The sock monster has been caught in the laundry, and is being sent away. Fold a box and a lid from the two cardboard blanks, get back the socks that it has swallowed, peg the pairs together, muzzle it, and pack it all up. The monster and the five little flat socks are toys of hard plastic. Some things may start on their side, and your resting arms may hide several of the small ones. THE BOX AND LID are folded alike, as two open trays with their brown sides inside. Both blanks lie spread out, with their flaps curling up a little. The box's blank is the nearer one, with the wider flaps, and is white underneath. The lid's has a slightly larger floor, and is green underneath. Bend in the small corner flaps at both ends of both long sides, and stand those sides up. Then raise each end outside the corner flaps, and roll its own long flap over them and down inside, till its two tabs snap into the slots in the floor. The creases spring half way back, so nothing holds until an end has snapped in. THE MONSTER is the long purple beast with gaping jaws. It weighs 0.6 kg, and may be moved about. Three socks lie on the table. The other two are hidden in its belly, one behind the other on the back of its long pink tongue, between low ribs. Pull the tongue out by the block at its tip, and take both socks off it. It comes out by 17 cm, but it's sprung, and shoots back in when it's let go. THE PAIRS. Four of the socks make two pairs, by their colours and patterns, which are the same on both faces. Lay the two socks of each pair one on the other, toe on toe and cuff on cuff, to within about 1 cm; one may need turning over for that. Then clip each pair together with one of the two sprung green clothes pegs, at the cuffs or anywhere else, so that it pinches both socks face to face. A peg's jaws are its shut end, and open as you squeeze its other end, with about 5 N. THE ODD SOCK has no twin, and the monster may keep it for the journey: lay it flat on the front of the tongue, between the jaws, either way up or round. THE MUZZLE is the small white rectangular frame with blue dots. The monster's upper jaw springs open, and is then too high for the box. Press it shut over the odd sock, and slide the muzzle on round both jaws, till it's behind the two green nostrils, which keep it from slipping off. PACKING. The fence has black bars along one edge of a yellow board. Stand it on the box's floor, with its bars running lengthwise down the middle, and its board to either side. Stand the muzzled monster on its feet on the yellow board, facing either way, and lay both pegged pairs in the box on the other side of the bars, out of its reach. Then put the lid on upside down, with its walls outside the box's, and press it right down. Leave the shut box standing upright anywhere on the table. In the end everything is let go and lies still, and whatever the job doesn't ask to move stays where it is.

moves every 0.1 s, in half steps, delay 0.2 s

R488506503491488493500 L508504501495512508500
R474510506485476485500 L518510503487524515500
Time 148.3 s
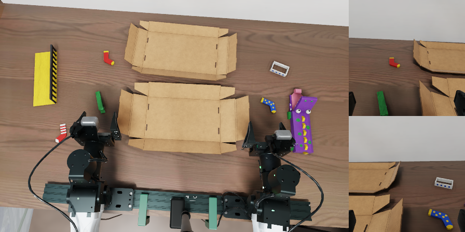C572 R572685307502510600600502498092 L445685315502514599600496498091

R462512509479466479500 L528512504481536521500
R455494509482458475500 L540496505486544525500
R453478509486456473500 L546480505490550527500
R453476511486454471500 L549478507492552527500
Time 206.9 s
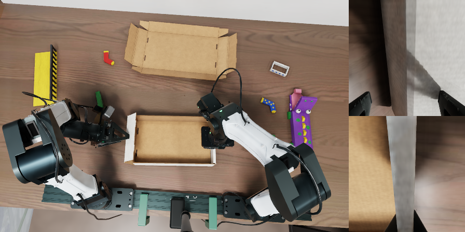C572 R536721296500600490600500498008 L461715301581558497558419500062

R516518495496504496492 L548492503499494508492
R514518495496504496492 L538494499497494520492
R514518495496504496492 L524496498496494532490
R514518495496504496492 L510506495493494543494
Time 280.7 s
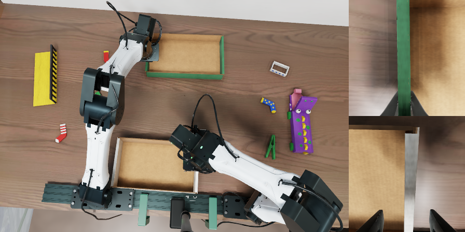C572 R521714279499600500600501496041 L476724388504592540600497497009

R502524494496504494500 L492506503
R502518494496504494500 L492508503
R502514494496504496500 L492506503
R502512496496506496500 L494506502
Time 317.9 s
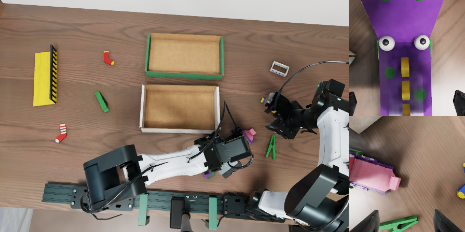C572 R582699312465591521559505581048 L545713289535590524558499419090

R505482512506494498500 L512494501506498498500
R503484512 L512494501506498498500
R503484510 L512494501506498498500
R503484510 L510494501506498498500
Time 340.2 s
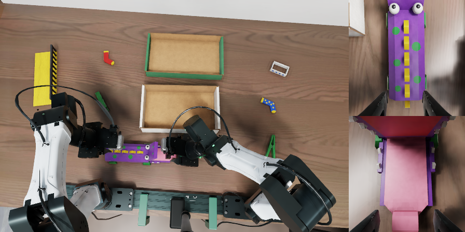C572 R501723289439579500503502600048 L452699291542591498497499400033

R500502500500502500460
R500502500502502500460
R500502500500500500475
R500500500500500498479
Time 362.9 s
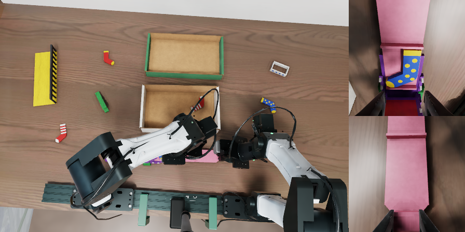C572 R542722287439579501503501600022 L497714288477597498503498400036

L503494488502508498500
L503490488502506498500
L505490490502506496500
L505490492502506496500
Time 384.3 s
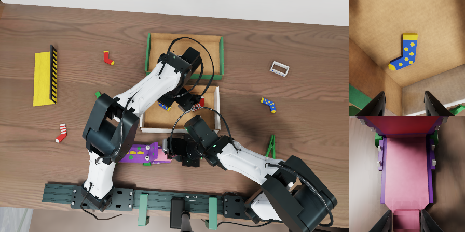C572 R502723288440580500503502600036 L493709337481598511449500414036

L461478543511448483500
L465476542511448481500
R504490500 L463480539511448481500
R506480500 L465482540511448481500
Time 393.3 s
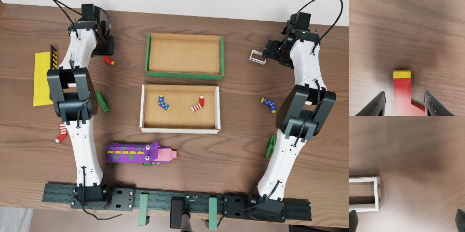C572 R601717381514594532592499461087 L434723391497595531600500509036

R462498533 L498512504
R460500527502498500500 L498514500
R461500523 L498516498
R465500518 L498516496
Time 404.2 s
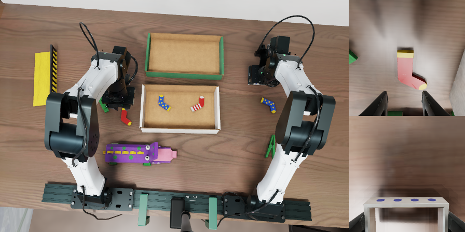C572 R583725362500596530600501499063 L456716328496598481600503497032

R499462456514462499490 L507506514487502493500
R497464452514460501490 L505530508490502495500
R499466458514464501490 L504532502490502495500
R499466456514462501490 L502520502494502494500
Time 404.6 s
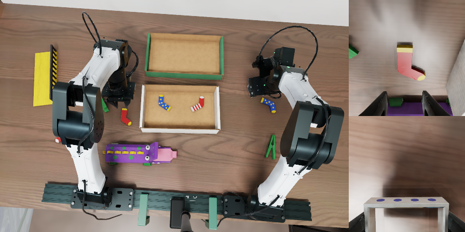C572 R582724351493596529599502517063 L456715329496595468600503497032

R495468448514460501490 L505500508502502494500
R497470458514464501490 L505492510504502494500
R495470454514462501490 L505492510504500494500
R494472444512460501490 L505492508504500494500
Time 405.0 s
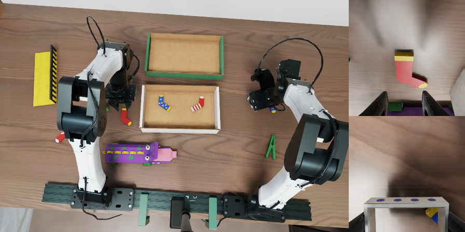C572 R580722339487595528594503534063 L456719328495593463600504496032

R495476452512464501490 L505494508504502494500
R495474452514462501490 L503494508504502494500
R492476444512458501490 L503494508504502494500
R495478452512464501490 L505494508504500494500
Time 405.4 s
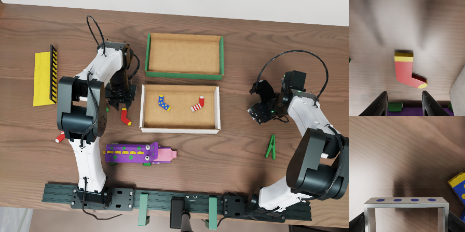C572 R579721329481595526586504550063 L456719328496593463600503496032

R495484458514464501490 L503494508504500494500
R495490460512466501490 L503494508504500494500
R495494458510468501490 L502494506504500494500
R499492478512476501490 L505494508504502494500
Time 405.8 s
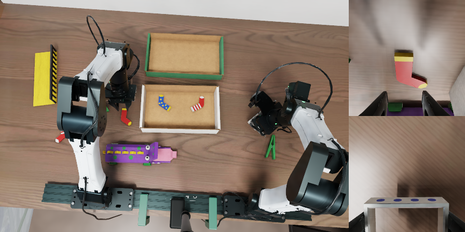C572 R577720318475594522576505565063 L456719328496593463600503496032

R502500498512486501490 L504494506504502494500
R503508508512492501490 L504494506504502494500
R505512512510496501490 L504494506504502494500
R505514512508500501490 L504492506504502494500
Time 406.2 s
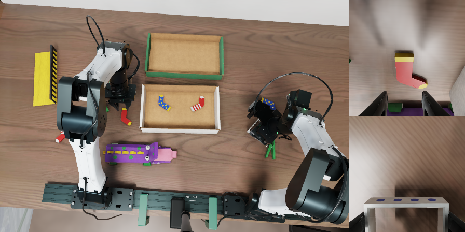C572 R576721312473594520568504573063 L456719328496593463600503497032

R505512510506500502490 L504492506504502494500
R503514508 L502492506502500494500
R505516508 L502492504
R505518510 L502492506
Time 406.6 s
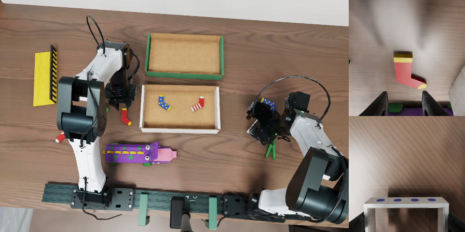C572 R576723313473594522567502574063 L456719328496593463600503496032

R505518508 L502494504
R503512508 L502494504
R503508508 L502494504
R505504508 L502494504
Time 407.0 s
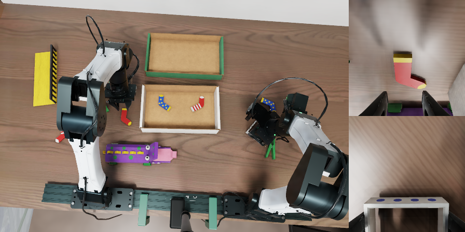C572 R576726313473594522567502574063 L456719329497593463600502497032

R505502508 L502494504
R505502508 L500494504
R505502510 L500494504
R505502510 L500494504
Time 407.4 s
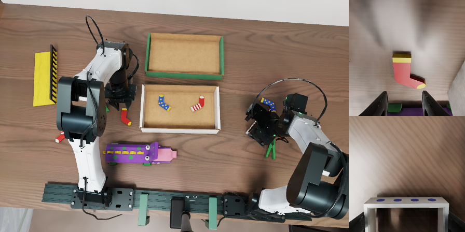C572 R576726313473594522567502574063 L456719329498593463600501497032

R505502510 L500494504
R505502510 L500494502
R505502510 L500494502
R503500508 L500496502
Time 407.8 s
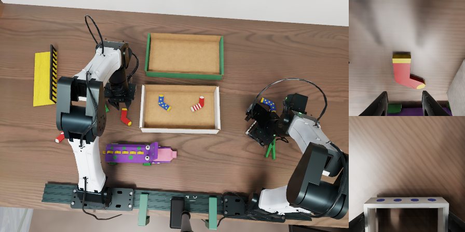C572 R576727313473594522567502574063 L456719329498593464600500496032

R502498506 L500496500
R500498504 L500496500
R502498504 L500496500
R502498504 L500496500
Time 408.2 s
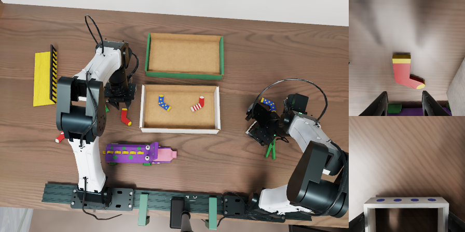C572 R577727313472593523567502574063 L456719329498593464600500496032

R502498504 L500496500
R500498504 L500496500
R502498504 L500496500
R502498504 L500496500
R502498504 L500496500
R500498504 L500496500
R500498504 L500496500
R500498504 L500496500
R500498504
R500498504
R500498504500500500525 L496514498
R500498504500500500525 L494532498
R502498504500502500521 L494546496
R502498504 L495556486
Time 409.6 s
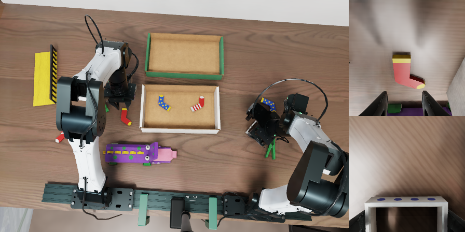C572 R577727313472593523567502574076 L456719330499594465600500496032

R502498504 L497554480492502503500
R502498504 L497550478490502503500
R502498504 L497542478490502503500
R502498504 L497536478490502503500
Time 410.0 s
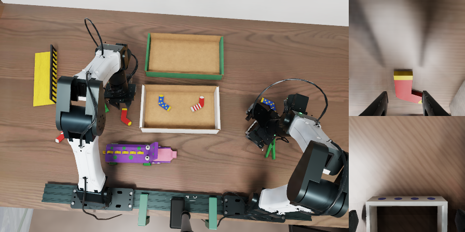C572 R577727313472593523567502574087 L456723331499595468600500497032

R502486504 L497532480490502503500
R502474504 L497530480490502503500
R499464508493500490500 L497530480490502503500
R497456516489500479500 L497530480490500503500
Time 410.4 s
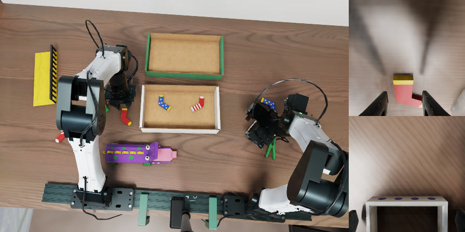C572 R576727313472593522567503574087 L456724331499595468600499496032

R500454524482500467500 L497530482490500503500
R502456524477502459500 L497530482490500503500
R505462522475504454500 L497530482492500503500
R507470518471506452500 L497530484492500503500
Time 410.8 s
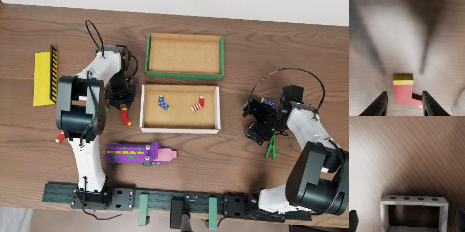C572 R574721314477597512566506575087 L456724331499595468600499496032

R509474515469506452500 L497528480490500503500
R511470517473506450500 L497528482490500503500
R511468519475506450500 L497528482492500503500
R509466519475504450500 L497528484492500503500
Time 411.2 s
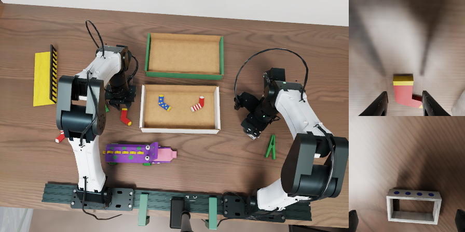C572 R572716315497600493565507576087 L456724331499595468600499496032

R509468521477504449500 L497528482492500503500
R507470522477502449500 L497528482492500503500
R513486515485502461500 L497528482490500503500
R519502513496502470500 L497528482490500503500
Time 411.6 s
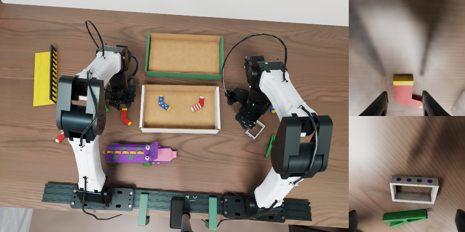C572 R571712317517595474566508574087 L456724331499595468600499496032

R522506503499502480500 L497528484492500503500
R518506501499500484500 L497528484492500503500
R516510497499498486500 L497528484492500503500
R516514497497498486500 L497528482492500503500
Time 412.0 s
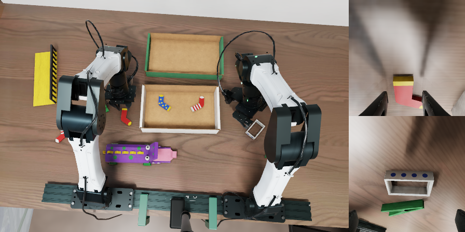C572 R572712318527591469568505573087 L456724331499595468600499496032

R515516491495498486500 L497528482492500503500
R515514487495498488500 L497528482490500503500
R513508487495498488500 L497526482490500503500
R511502489495498490500 L497528484492500503500
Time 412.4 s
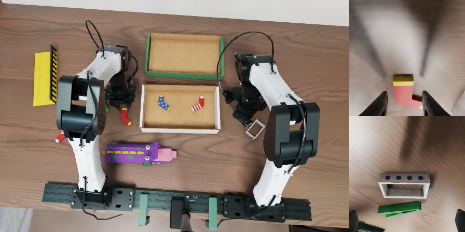C572 R573714319529591469568503573087 L456725330499595468600499496032

R509502491497498490500 L497528486492500503500
R509502491497498490500 L497528484492500503500
R509502491495498490500 L497528484492500503500
R509502491495498490500 L497526484492500503500
R509502491497498492500 L497526484492500503500
R509500491497498492500 L497528484492500503500
R509500491497498492500 L497528484492500503500
R507500491497498492500 L497526484492500503500
R507500491497498492500 L497526482492500503500
R507500491497496492500 L497526484492500503500
R507500491497498492500 L497526482492500503500
R507500491497498492500 L497526484492500503500
R507500491497498492500 L497526484492500503500
R507500491497498492500 L497526482492500503500
R509500491497498492500 L497526484492500503500
R507500491497498492500 L497526484492500503500
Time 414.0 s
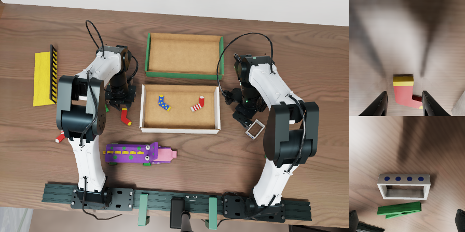C572 R573715318530590469568503573087 L456725330499595468600499496032

R506500496498498494500 L497528484492500503500
R504498496 L497526484492500503500
R502500496 L497526482492500503500
R502500496 L497526484492500503500
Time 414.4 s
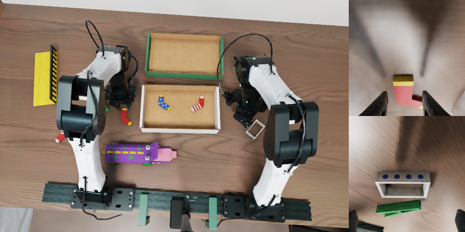C572 R574715318531590468568502573087 L456725330499595468600499496032

R502500496 L497526484492500503500
R502500496 L497526484492500503500
R502500496 L495534478490500505500
R502500496 L494542474488500505500
R500500496 L494542472486500505500
L495532478488500505500
L497524482492500505500
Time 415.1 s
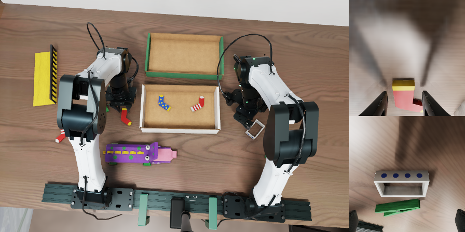C572 R574715318533589468568501574087 L456727329499594466600500496032

L497522484494500504500
L497512490496500502500
L500502496498500500500
L500502496
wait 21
R503518492 L500502498498500500468
R509538483500502500500 L500502498498500500468
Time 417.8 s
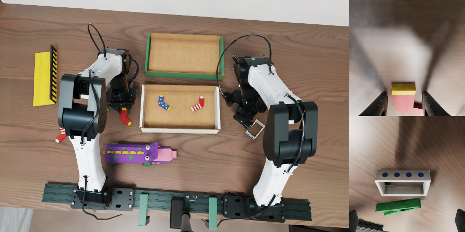C572 R574715317533589468568501574087 L456728329499594465600500496032

R513550481 L500502500500500500483
R519552481 L500502500500500500483
R521546485 L500502498500500500483
R523540486
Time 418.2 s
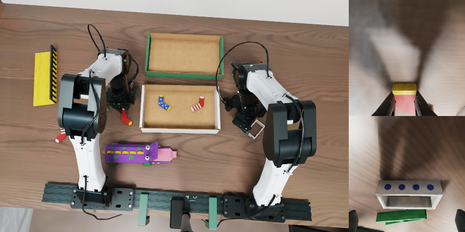C572 R574721314533589468568502574087 L456728329499594465600500496018

R520524495 L500488498
R514510499 L500474498
R510502503 L508446495500506500490
R510502505 L516420493502514500490
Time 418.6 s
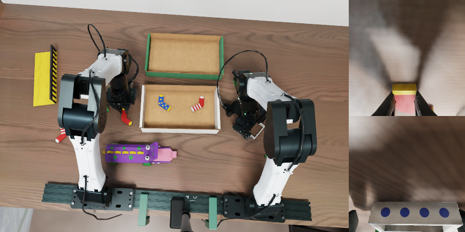C572 R576727311533588467569502573087 L456728328499593464600500496018

R508502505 L518414507510514499490
R508502505 L531404514518524497490
R508502505 L541398507518532497490
R508502505 L542400499516536497490
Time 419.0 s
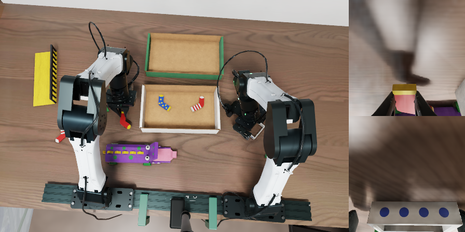C572 R576727311534588467568501573087 L456721324497591458600500493018

R508502505 L546400497516542497490
R506500504 L548402495516544497490
R504500502 L540418497516538497490
L540426495516542495490
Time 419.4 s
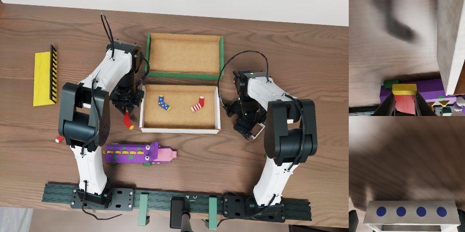C572 R577727312534588467568501573087 L463709320491591459597499476018

L541428489514546497490
L547434485514552495490
L549442485514556495490
L547452483512556493490
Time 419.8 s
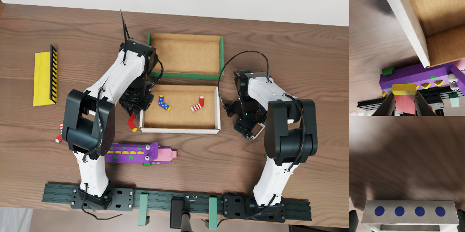C572 R577727312534588467568501573087 L469702317483591463590499456018

L547460481512556495490
L551464477512556495490
L554468470510556495490
L558472462508556495490
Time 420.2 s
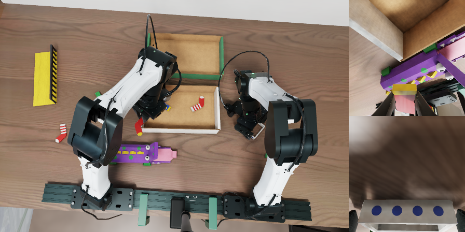C572 R578727312534588467568501574087 L478699312475592470574498433018

L561474458508556495490
L565476456508554493490
L569476455508550493490
L552476468508538493490
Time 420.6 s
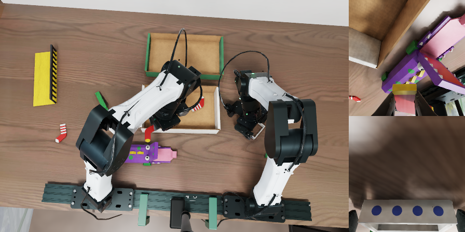C572 R578727312534588467568501574087 L488699305468592478552497414018

L554476470508536493490
L562478470508540493490
L559478476507536491490
L562492472506540494490
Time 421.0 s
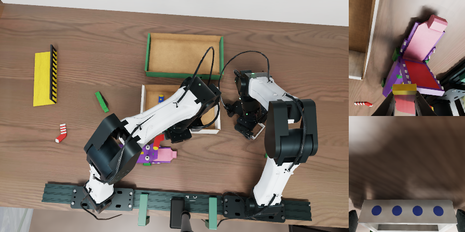C572 R578727312534588467568501574087 L496698298465592485532497405018

L564508472504542496490
L553506480504534496490
L532522492504528496490
L514530505506522494490
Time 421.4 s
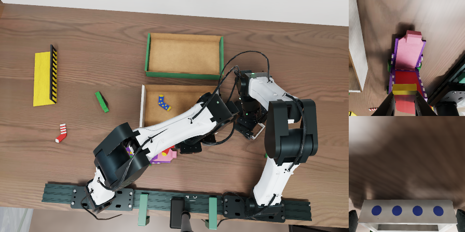C572 R578727312534588467568501574087 L505700292463593492513497401018

L500540504504522498490
L492532497502520502490
L490522497502516502490
L490514499502512500490
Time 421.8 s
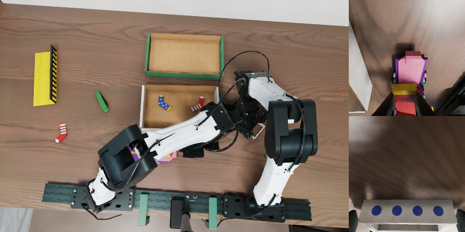C572 R578727312534588467568501574087 L507707292465594497504498400018

L488508501502508500490
L490502501504506498490
L492500505504506496490
L494496504506506496490
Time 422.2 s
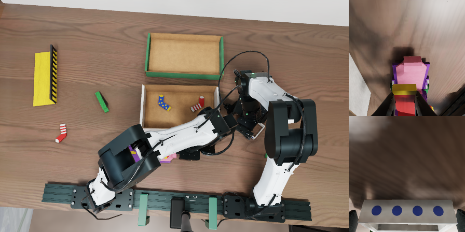C572 R578727312534588467568501574087 L505712291464593497500497400018

L494492506506504496490
L496490506506504494490
L501484508506504494490
L503478508506504494490
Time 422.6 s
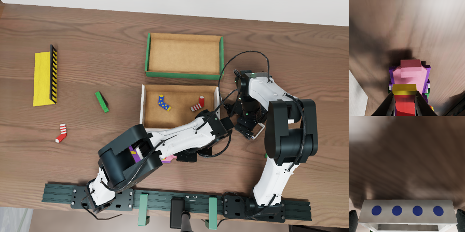C572 R578727312534588467568501574087 L503715290463593497498496400018

L505476510506502494490
L505476510505502492490
L505476510505502492490
L505476510506502494490
L507476510505502492490
L507476510505502492490
L507476510505502492490
L507476510505502492490
L507476510505502492490
L507478508506502494490
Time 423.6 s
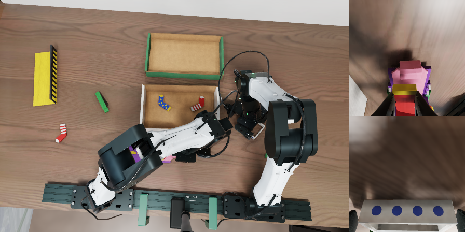C572 R578727312534588467568501574087 L502716290462593497498496400018

L504486506
L502494504
L502496502
L502496502
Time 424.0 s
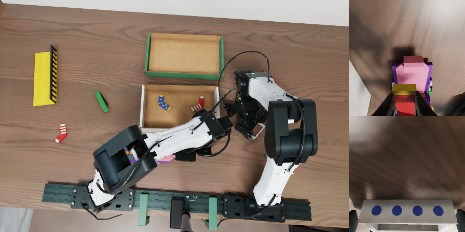C572 R578727312534588467568501574087 L503713291465594499497498400018

L502496502
L502496502
L502496502
L502496502
L504496500
L504496500
L504496500
L504496500
L504496500
R498500500502502502460 L490510501
R498500500502502502460 L474522502500496500490
R494500498500502502460 L460534501
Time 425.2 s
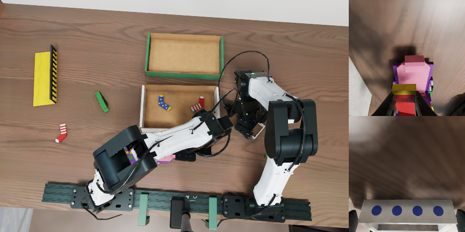C572 R578727312534588468568501574077 L503713291465594500497499400018

R494500498500502502460 L448542499498494504490
R494500498500502502460 L460534497
R494500498500502502460 L474520496
R494500498 L486510497
